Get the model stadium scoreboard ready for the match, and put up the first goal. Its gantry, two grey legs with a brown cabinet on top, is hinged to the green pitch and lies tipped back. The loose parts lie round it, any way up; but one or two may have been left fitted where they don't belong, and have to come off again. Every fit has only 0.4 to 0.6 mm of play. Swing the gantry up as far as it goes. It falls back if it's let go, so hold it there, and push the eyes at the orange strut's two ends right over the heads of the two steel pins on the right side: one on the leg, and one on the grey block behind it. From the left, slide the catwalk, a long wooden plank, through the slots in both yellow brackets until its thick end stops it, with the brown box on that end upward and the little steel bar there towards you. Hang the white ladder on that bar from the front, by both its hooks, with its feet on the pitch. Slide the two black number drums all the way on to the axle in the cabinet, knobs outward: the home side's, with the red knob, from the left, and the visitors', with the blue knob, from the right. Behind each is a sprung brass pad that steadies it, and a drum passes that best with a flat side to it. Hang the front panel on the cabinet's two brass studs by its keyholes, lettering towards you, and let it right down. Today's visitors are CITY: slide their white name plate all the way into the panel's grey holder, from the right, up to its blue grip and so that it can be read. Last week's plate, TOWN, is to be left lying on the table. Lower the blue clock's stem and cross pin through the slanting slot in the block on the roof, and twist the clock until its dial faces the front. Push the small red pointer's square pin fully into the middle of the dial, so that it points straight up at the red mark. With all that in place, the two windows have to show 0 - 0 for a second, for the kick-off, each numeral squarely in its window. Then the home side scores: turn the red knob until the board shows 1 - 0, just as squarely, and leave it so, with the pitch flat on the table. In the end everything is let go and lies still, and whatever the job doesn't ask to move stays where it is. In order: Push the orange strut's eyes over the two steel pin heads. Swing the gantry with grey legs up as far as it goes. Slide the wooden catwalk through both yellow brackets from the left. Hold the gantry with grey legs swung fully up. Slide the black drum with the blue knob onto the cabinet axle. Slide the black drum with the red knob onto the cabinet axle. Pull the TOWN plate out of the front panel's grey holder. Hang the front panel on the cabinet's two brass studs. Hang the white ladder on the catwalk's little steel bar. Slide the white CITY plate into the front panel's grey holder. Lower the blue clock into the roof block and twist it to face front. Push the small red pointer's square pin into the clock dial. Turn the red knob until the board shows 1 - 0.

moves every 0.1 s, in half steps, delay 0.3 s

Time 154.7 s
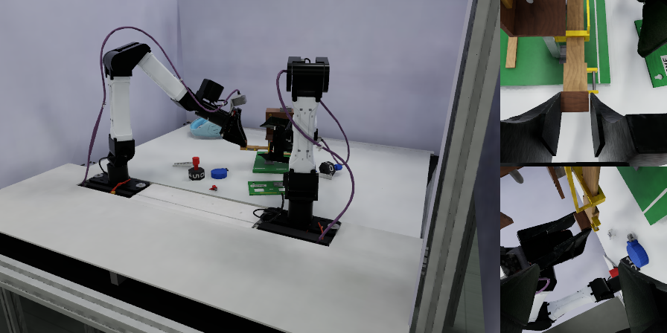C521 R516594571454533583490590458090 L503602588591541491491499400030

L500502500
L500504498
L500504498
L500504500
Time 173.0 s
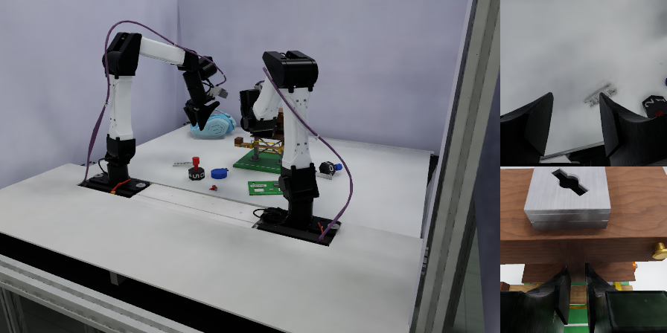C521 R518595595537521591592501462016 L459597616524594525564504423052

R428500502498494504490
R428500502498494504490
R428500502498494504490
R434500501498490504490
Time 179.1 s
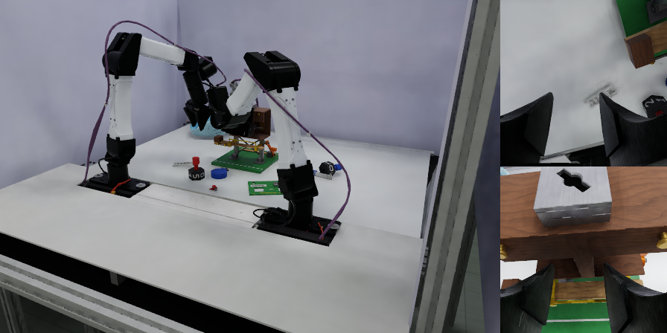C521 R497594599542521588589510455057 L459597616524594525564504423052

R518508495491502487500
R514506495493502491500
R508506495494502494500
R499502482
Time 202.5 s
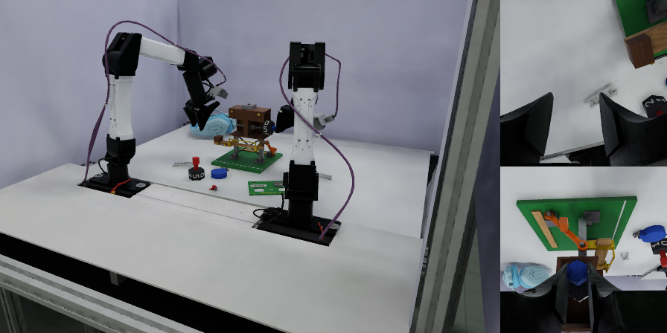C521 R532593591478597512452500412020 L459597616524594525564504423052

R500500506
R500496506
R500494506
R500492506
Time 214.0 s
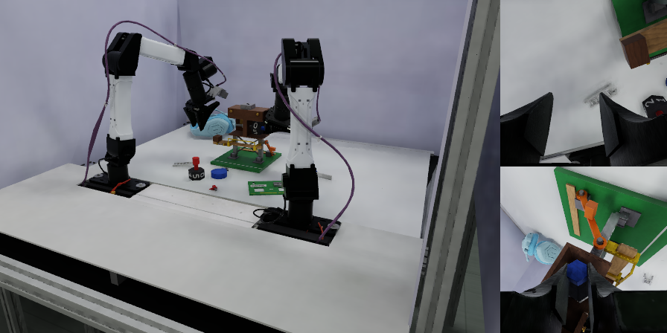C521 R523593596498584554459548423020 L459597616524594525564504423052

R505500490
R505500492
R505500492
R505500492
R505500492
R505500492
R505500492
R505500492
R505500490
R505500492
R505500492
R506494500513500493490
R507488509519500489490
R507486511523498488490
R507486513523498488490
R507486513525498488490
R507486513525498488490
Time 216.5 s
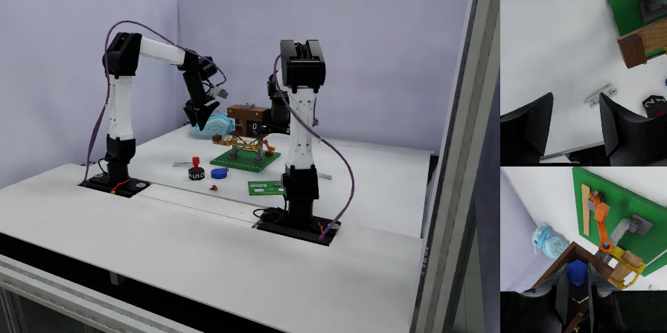C521 R523593597504575566463563431020 L459597616524594525564504423052

R508484503523500488490
R508484503523500490490
R508484503521500490490
R508482503521498490490
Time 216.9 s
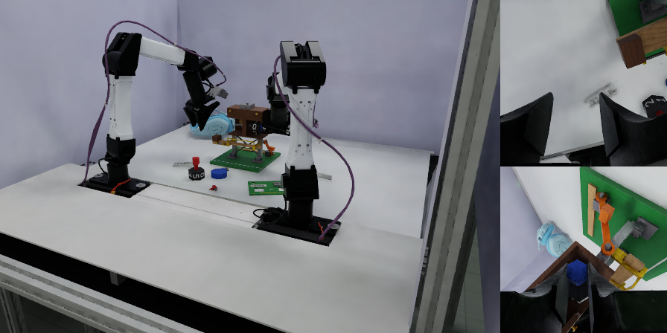C521 R522593598507571571465568435020 L459597616524594525564504423052

R508484503521498490490
R508482501521500490490
R508482501521500490490
R508482501521500490490
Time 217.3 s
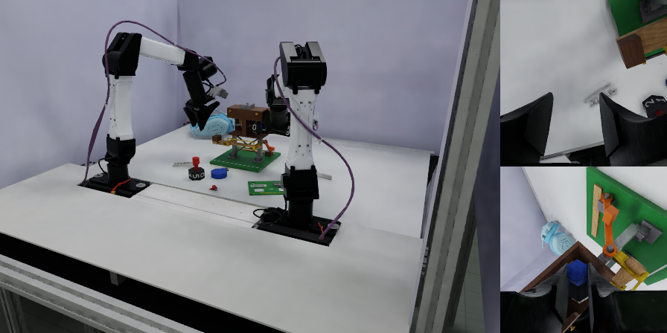C521 R522593598508566574467572439020 L459597616524594525564504423052

R508482501521500490490
R508482501521500490490
R508480501521500490490
R508482499521500490490
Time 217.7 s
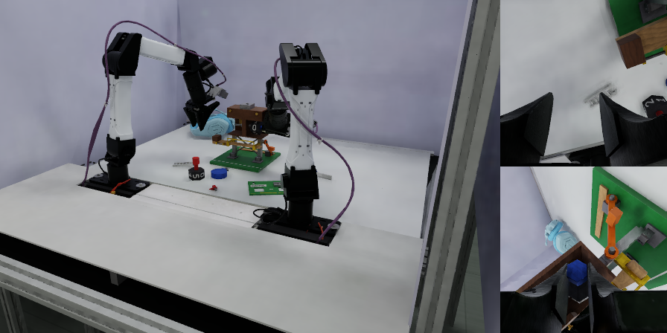C521 R522592598510562578469577443020 L459597616524594525564504423052

R508482499521500490490
R508482497521500490490
R508482497519500489490
R508480497519500489490
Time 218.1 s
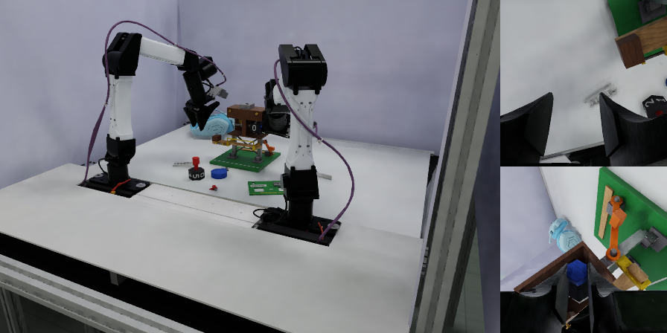C521 R522592598512557581472580448020 L459597616524594525564504423052

R508480497519500491490
R508480497519500489490
R509490493515500491490
R507498489511498491490
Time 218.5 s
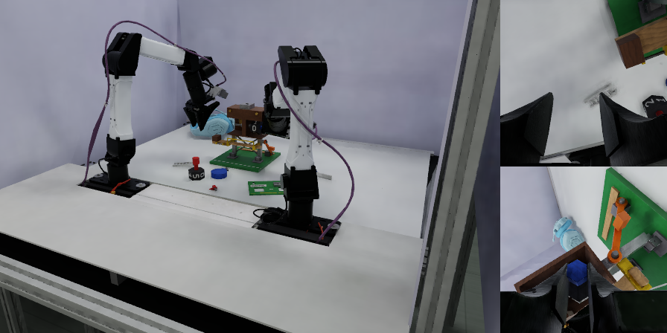C521 R522592598513552584474584452020 L459597616524594525564504423052

R507498489509498493490
R507498489506498494490
R507498491504500494490
R507498491504500494490
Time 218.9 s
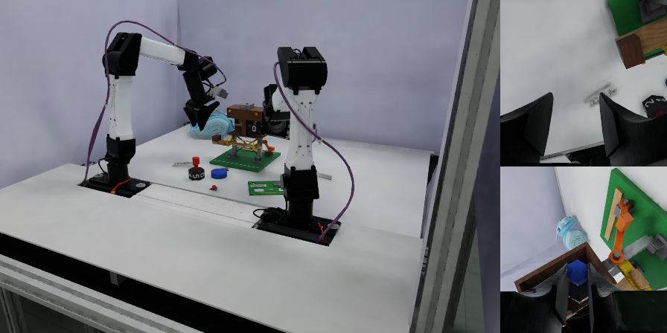C521 R522592597514548587475586456020 L459597616524594525564504423052

R509498491
R507498491
R509500491
R509500491
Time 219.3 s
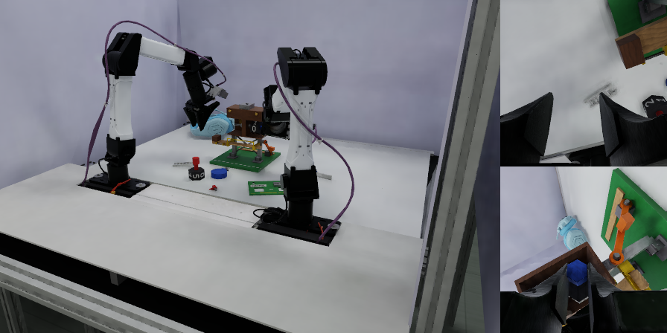C521 R522592597514547587476587457020 L459597616524594525564504423052

R509500493
R509500493
R508500495
R508500495
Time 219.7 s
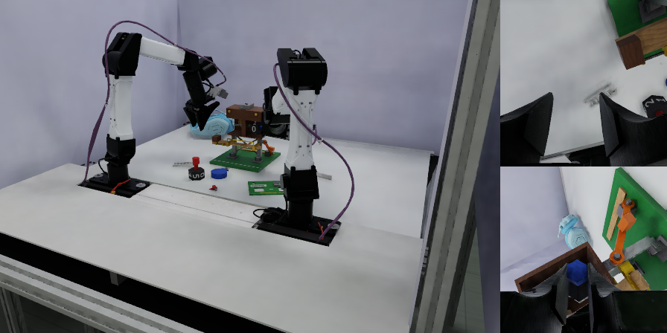C521 R522592597514545588477588459020 L459597616524594525564504423052

R508500495
R508502497
R506502496
hold
hold
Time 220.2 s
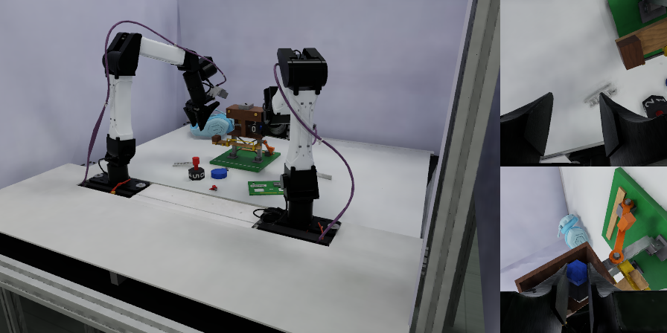C521 R522592596514545588478588459020 L459597616524594525564504423052

hold
hold
R500502502
R498502502
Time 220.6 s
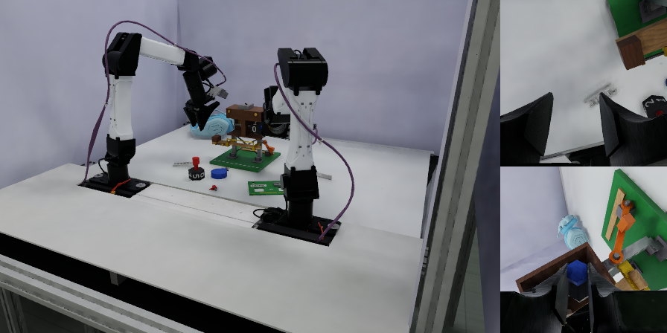C521 R522592596515545588478588459020 L459597616524594525564504423052

R498502504
R498502506
R499502508
R499502510
R497502510
R497500510
R497502510
R497502510
R497502510
R497500510
R499500510
R499500508
R501502508
R502500504
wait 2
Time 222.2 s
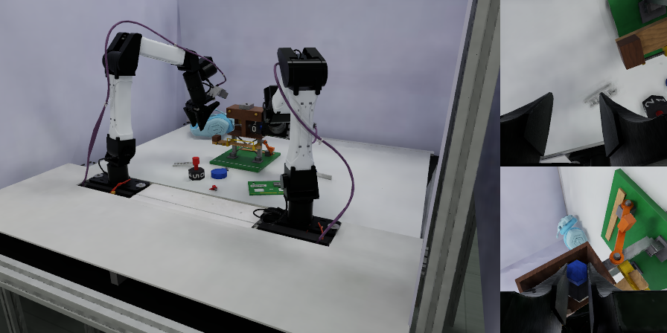C521 R522592597515546588478588458020 L459597616524594525564504423052

hold
R500500500500500502517
R500500500500500500517
R500500500500500500515
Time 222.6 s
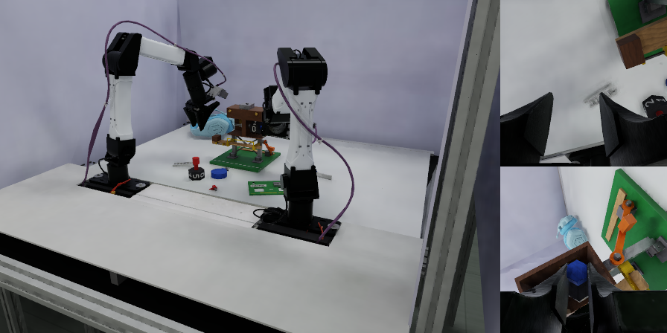C521 R522592597515546588478588458020 L459597616524594525564504423052

hold
hold
hold
hold
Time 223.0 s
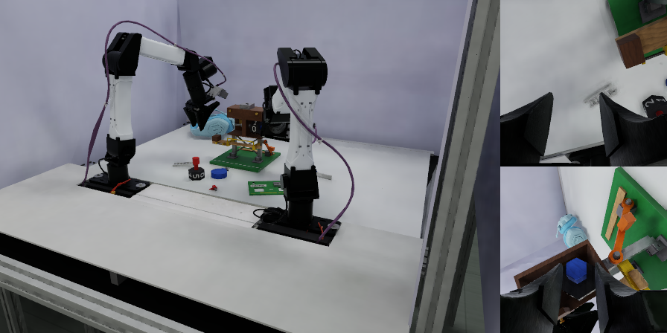C521 R522592597514546588478588458035 L459597616524594525564504423052

R498496494 L488492477497504508500
R497494488 L476486452493508513500
R497490482 L453468404484518527500
R498486476 L437448363479526538500
R495478457 L437436334478536544500
R493474439 L442432325478542546500
R510498419480498500500 L467450337478548546500
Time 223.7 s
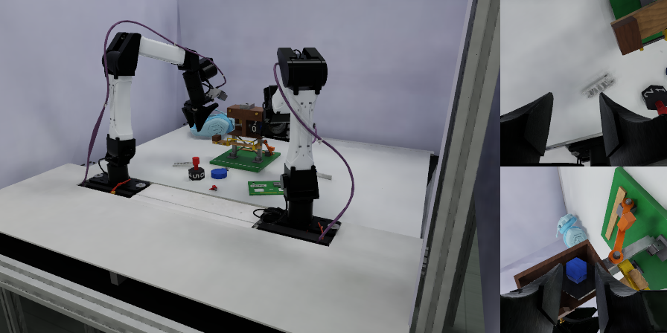C521 R521591597514545588478588458035 L456597609519596520561504421052

R531522408462496499500 L486470350478548544500
R555558392436490497500 L512502369480548545500
R564588375414482497500 L534528380482548547500
R563598359400474496500 L553552408487540539500
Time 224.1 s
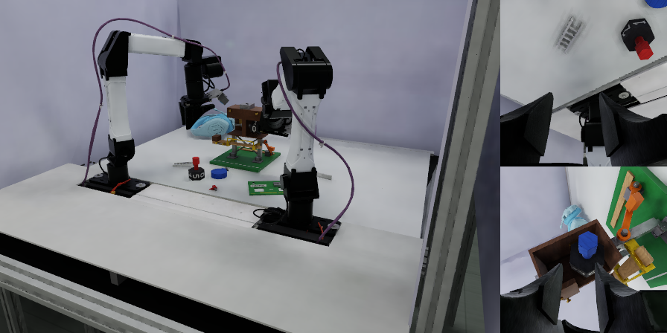C521 R520585591511544589479589459035 L453589584504600508537506407052

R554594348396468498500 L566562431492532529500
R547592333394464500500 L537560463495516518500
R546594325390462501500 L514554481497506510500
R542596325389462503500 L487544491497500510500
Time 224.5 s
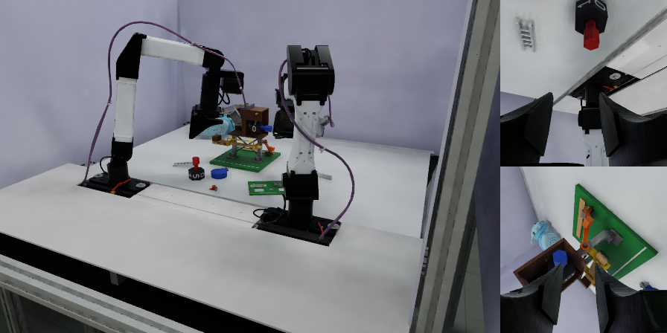C521 R532591580510570571481572433035 L461594566486599501509503400052

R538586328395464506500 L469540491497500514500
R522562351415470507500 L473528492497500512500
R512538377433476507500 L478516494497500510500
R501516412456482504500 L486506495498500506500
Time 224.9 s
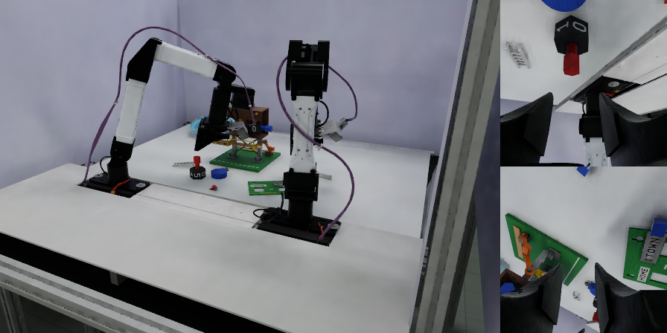C521 R542602564505594535492535407035 L464603563480598501503502400052

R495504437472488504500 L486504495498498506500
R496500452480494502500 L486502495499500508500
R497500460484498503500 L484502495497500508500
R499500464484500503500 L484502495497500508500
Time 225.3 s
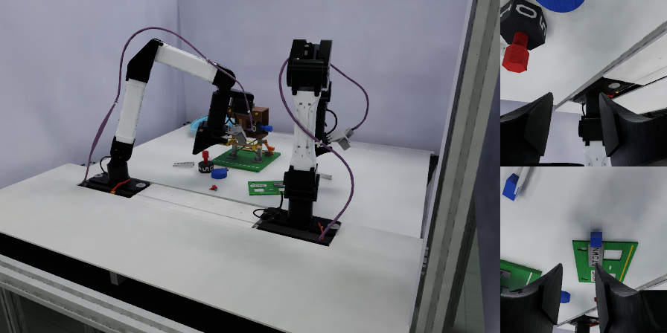C521 R545609553501600509502509400035 L463605563479598501503502400052

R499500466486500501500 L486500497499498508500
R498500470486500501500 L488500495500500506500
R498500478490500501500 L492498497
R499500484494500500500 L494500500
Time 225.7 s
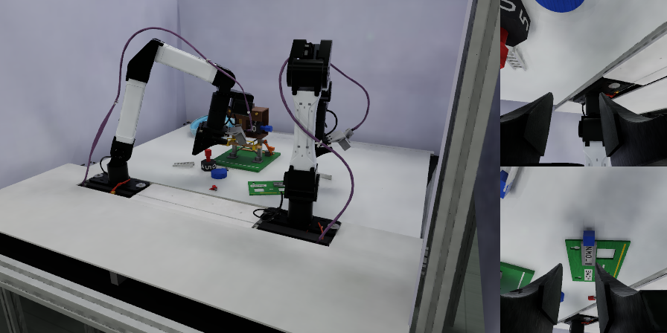C521 R545609551500600506504506400035 L462605563478598501503501400052

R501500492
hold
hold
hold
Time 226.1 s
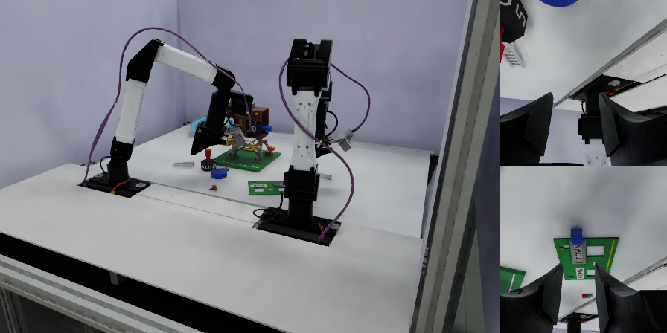C521 R544609548499600501504501400035 L461605563476597500503501400052

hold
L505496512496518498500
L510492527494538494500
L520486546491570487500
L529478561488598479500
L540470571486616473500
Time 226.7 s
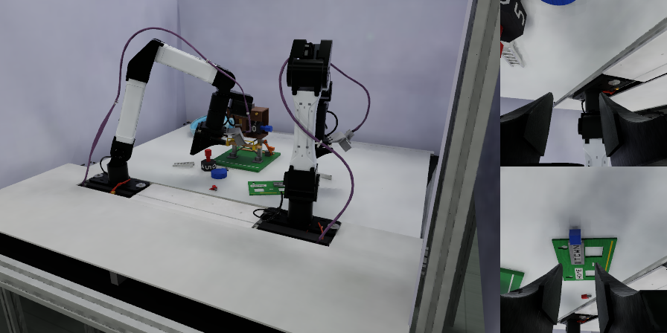C521 R544609548499600500504500400035 L461605563476597500501501400052

L552462578485628465500
L552454576487620461500
L552450572489612459500
L555454569497586460500
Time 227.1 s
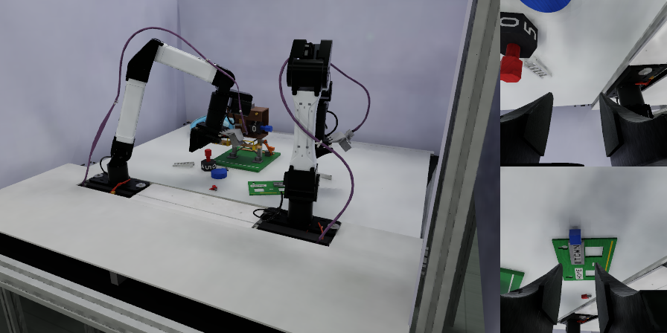C521 R544609548499600500504500400035 L462605568479598499464492407052

L559458565501566458500
L553484544503544464500
L542506529502528470500
L523524512501518482500
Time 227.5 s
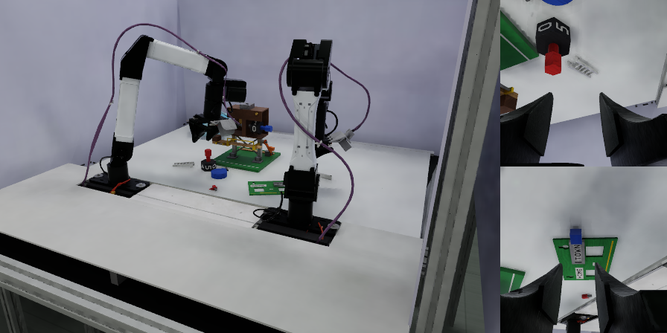C521 R545609548500600501504501400035 L464601578491600499426493433052

L508532501499512490500
L512516503499508490500
L518502505499506486500
L524490506501506484500
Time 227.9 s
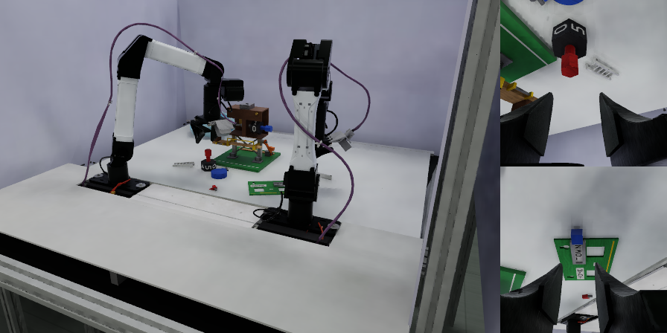C521 R545609548500600502504502400035 L466604582496600499418497443052

L522490506501506486500
L520490506501504486500
L518488505501504488500
L516488505501504488500
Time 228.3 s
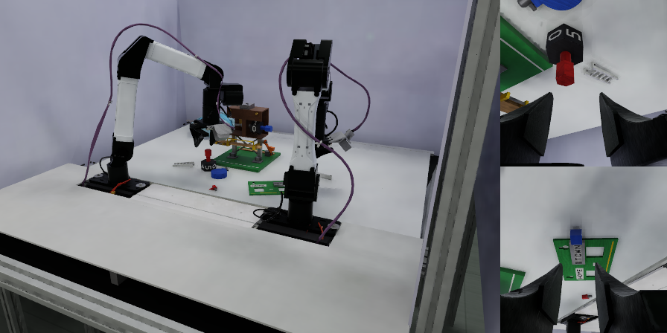C521 R545609548500600501504501400035 L465606581496600499417496444052

L512488503501502490500
L508490503501502492500
L504496500
hold
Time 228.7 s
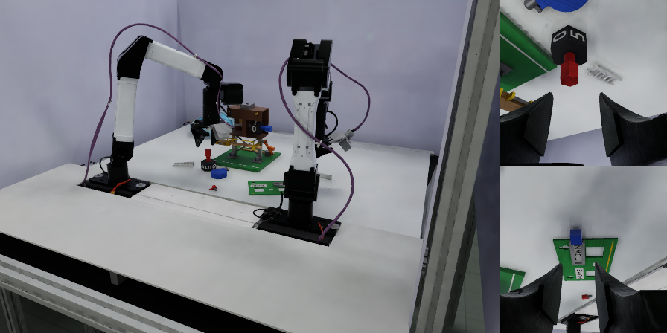C521 R545609548500600501504501400035 L466606582499600499416498445052

hold
L496504500
L496504500
hold
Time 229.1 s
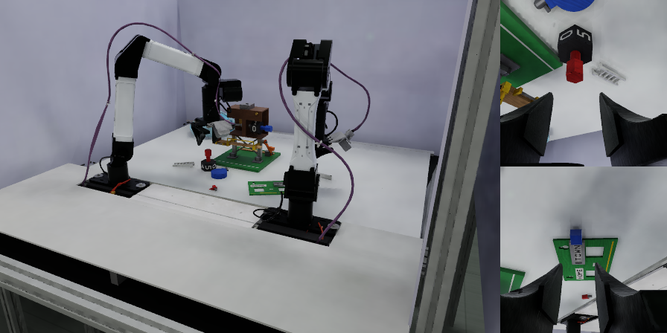C521 R545609548500600501504501400035 L468605582502600499416501446052

hold
hold
hold
L502516502
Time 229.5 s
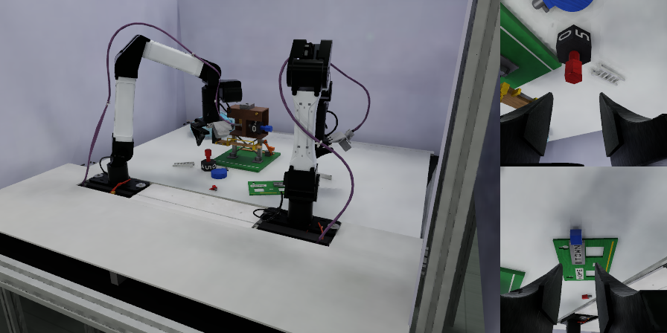C521 R545609548500600501504501400035 L467605582502600499416501446052

L504530502
L504542502
L508548503
L510544505
L510540505
L508534505
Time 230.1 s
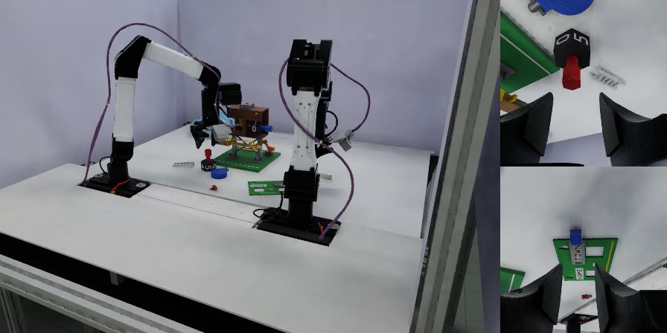C521 R545609548500600501504501400035 L467608582501600499416501446052

L508530503
L506522502
L504518502
L502514500
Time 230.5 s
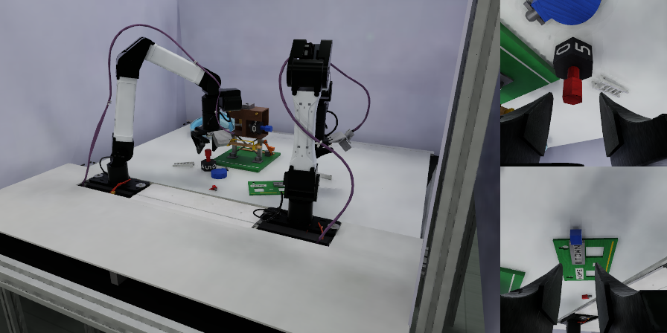C521 R545609548500600501504501400035 L467613582502600499416501446052

L502512500
L500512500
L500512500
L500510500
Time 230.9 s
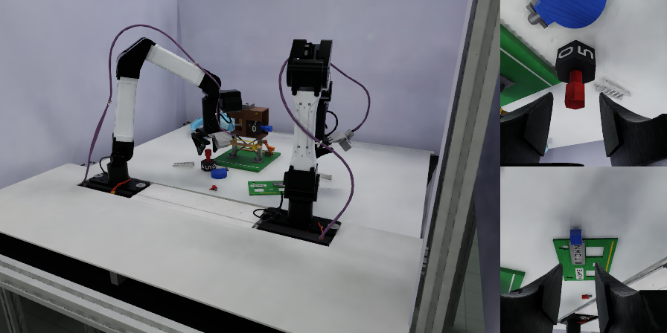C521 R545609548500600501504501400035 L468614582503600500416502446052

L500506500
hold
hold
hold
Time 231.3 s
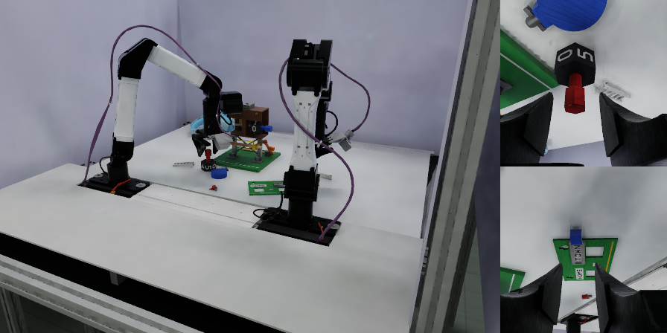C521 R545609548500600501504501400035 L468615582501600499416501446052

L500500500500500500460
L500500500500500500460
L500500500500500500465
L500500500500500500488
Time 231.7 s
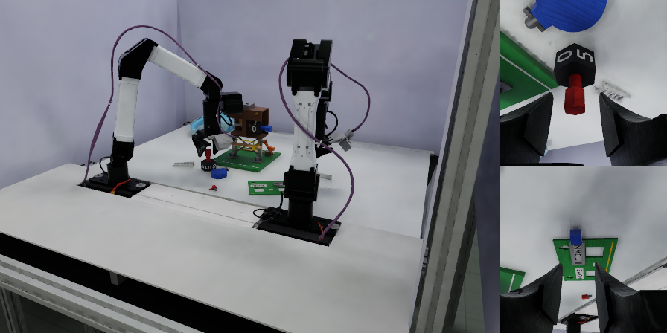C521 R545609548500600501504501400035 L468615582501600499416501446047

L500500500500500500488
L502500500500500500488
L502498498502516500490
L502498494502532500490
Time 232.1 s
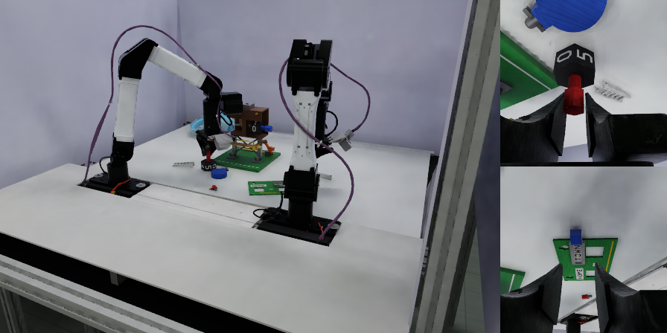C521 R545609548500600501504501400035 L468615582501600499416501446020

L503498492502552500490
L501498490502566500490
L501498488500574498490
L501498482500580500490
L498498480498572500490
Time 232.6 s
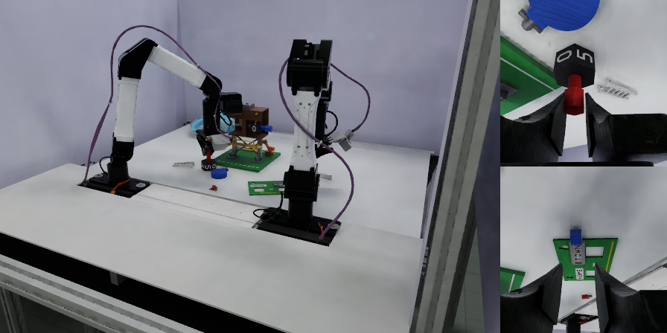C521 R545609548500600501504501400035 L468615583501600500410500456020

L492500477498564502490
L486500475498548504490
L482500478498534504490
L481500480498522506490
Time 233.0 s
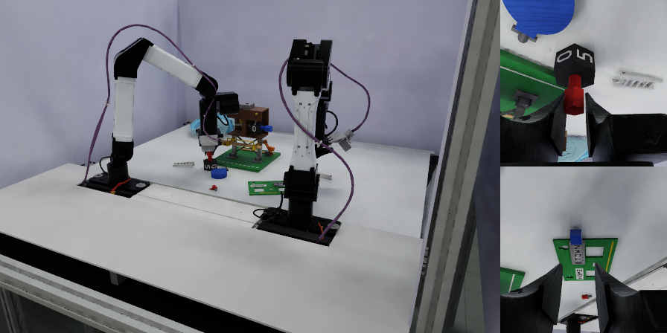C521 R545609548500600501504501400035 L468615583503600500401503487020

L481500482498512506490
L481500482496508506527
L481500482496506506527
L481500484498504506524
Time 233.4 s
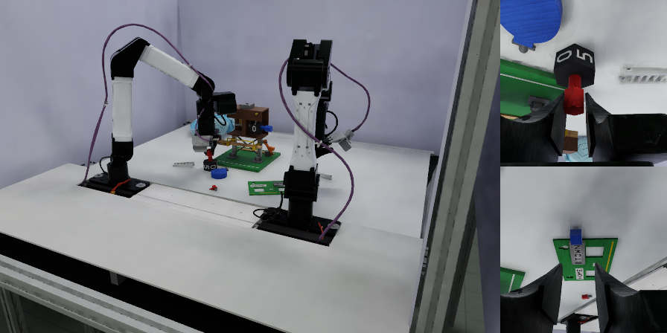C521 R545609548500600501504501400035 L468615583504600500400504502020

L491494487
L501490492
L502492498
L502494502
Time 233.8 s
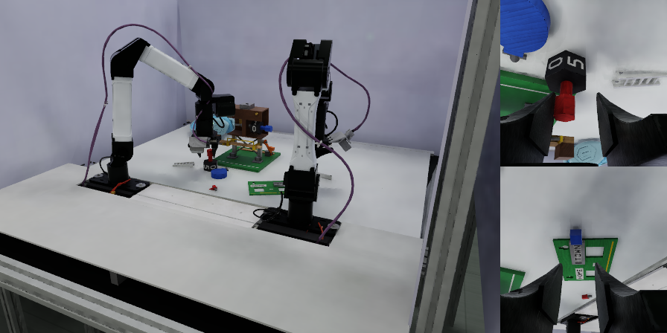C521 R545609548500600501504501400035 L466617581500600498400500504045

L500498504504484500500
L496500506506468502500
L493498507512442505500
L491498509517424507500
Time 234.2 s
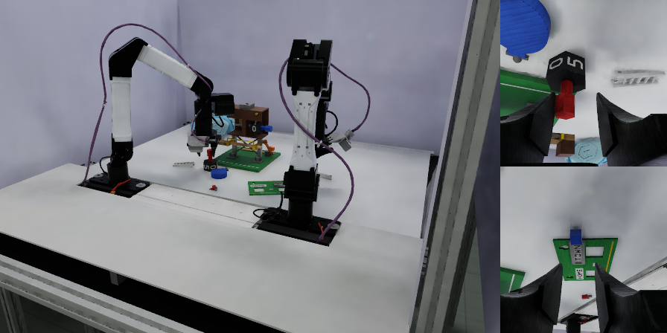C521 R545609548500600501504501400035 L466615580501600499400501505045

L489498511521410510500
L489498513523404512500
L489498513523404512500
L491498511523408512500
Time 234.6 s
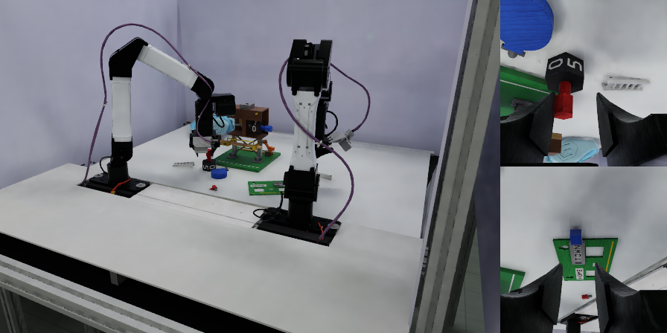C521 R545609548500600501504501400035 L465615579499600501401499485045

L495498510523414512500
L497498510523418512500
L503500512523428512500
L507500517521438510500
